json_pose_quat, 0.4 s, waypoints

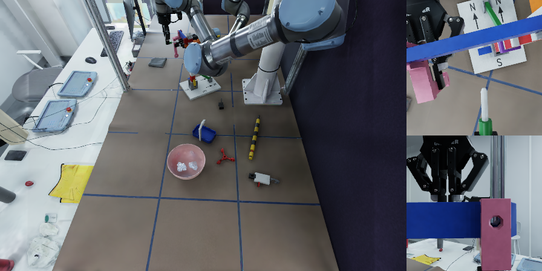R 596 -132 281, 87 49 1, 49 -87 1, 13. L 630 -47 351, 3 2 -100, -31 95 1, 13. Camera 360 1117 1016, 3 -58 -82, -100 -4 -2
{"right": {"position": [0.596, -0.132, 0.281], "rotation": [0.176, -0.680, -0.180, -0.689], "gripper": 0.013}, "left": {"position": [0.630, -0.047, 0.351], "rotation": [0.018, -0.158, 0.987, 0.007], "gripper": 0.013}}

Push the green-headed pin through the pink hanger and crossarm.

{"right": {"gripper": 0.000}, "left": {"position": [0.635, -0.111, 0.359], "rotation": [0.000, -0.253, 0.967, -0.007], "gripper": 0.000}}
